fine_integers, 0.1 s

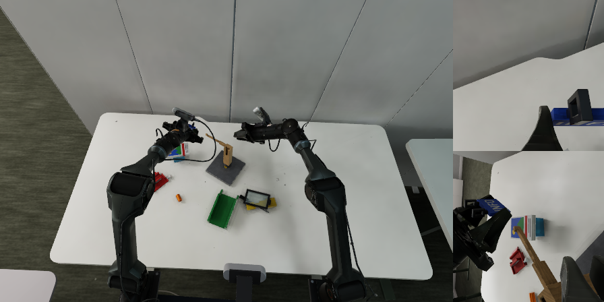R 539 4 167, 21 82 -53, 12 -56 -82, 16. L 569 208 158, 76 -17 -62, -33 -93 -15, 55. Camera -80 48 1042, 53 0 -85, 4 -100 3
53909,392,16683,-21407,-124,-2943,1577,56939,20811,15790,27582,-5738,13592,5514

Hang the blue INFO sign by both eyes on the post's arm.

53902,390,16681,-21408,-123,-2940,1550,56899,18577,13247,26917,-6552,12129,1467
